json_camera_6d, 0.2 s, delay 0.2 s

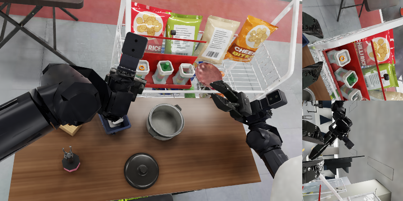R 190 -33 660, -78 -37 -51, 5 -85 53, 37. L -69 -76 673, 0 -27 96, 93 34 10, 55. Camera 747, 25 -44 -86
{"right": {"position": [0.190, -0.033, 0.660], "rotation": [0.626, -0.383, -0.679, 0.053, -0.848, 0.527], "gripper": 0.037}, "left": {"position": [-0.069, -0.076, 0.673], "rotation": [0.356, -0.900, -0.251, 0.935, 0.342, 0.099], "gripper": 0.055}}

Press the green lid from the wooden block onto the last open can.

{"right": {"position": [0.190, -0.033, 0.660], "rotation": [0.627, -0.383, -0.678, 0.053, -0.848, 0.527], "gripper": 0.036}, "left": {"position": [-0.127, -0.055, 0.648], "rotation": [0.356, -0.890, -0.286, 0.934, 0.344, 0.092], "gripper": 0.056}}
